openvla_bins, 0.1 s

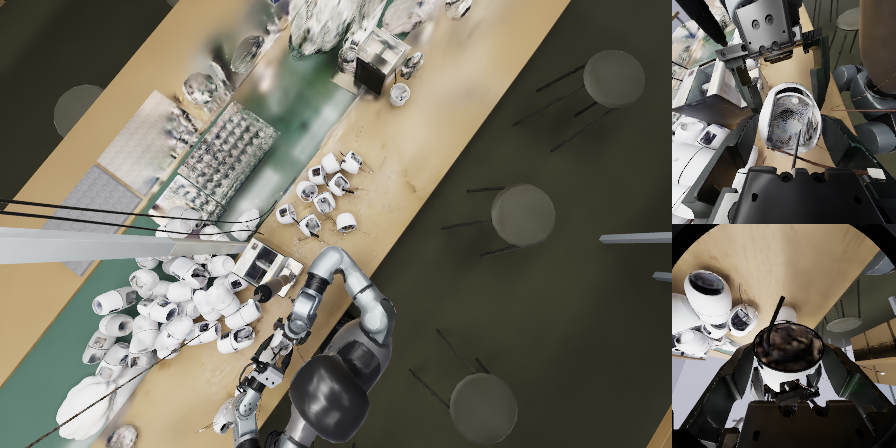R -151 341 826, -40 56 72, 81 58 0, 69. L -163 359 810, 45 -67 59, 71 67 21, 67. Camera 997, 0 -8 -100

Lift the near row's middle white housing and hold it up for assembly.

128 128 128 128 130 128 255 129 129 128 128 126 130 82
